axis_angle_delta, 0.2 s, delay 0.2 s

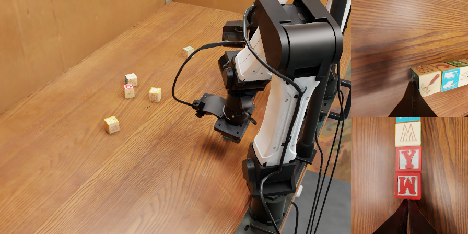R 173 -142 25, -11 46 -88, 99 1 -13, 0. L 163 29 27, 21 -34 -92, -1 -94 35, 0. Camera -114 841 673, 38 -72 -57, -88 -47 0

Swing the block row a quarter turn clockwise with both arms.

right position: 0.1 0.8 0.2; rotation: 0.23 -0.86 -0.45 0.8
left position: 0.3 -0.8 0.2; rotation: -0.42 -0.32 0.85 1.3
